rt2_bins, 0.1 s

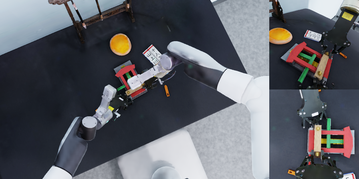R 478 -32 56, -9 46 -88, 99 17 -1, 20. L 455 59 20, 34 -71 -62, -77 -58 24, 1. Camera 332 64 1274, 11 -4 -99, -34 -94 0

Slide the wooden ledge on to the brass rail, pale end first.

0 128 128 128 128 128 128 137 125 138 134 134 131 125 244
